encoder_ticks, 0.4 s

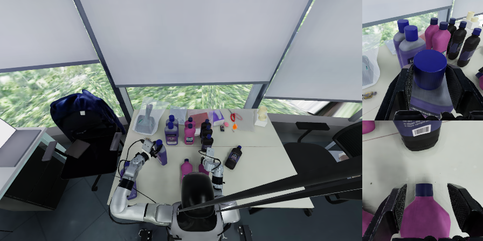R joints -43 5 -16 -12 71 83 -79, 343 -118 64, 62 -9 -78, -24 -97 -7, 52. L joints -18 96 -1 -10 -89 15 -20, 355 185 256, 79 -57 -22, -59 -81 -2, 38. Camera -107 62 1010, 64 -1 -76, -3 -100 -1
1561,2103,1869,1906,2856,2987,1145,52,1848,3139,2040,1940,1032,2223,1822,38

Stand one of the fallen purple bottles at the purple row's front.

1561,2103,1869,1906,2856,2987,1145,53,1617,3041,1908,1823,979,2306,2202,0
